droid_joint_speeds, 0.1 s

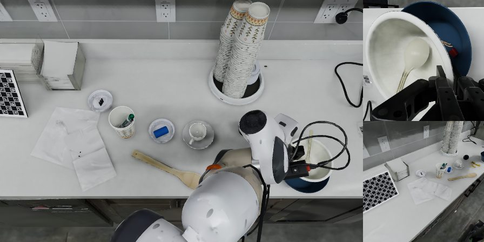R joints -11 11 -27 -124 -41 150 -5, 466 -432 122, 1 -54 -84, -2 84 -54, 12. Camera 122 -73 1075, 46 -1 -89, 0 -100 1

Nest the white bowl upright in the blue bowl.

[-0.08, 0.11, 0.02, 0.03, 0.14, 0.10, -0.12, 0.86]
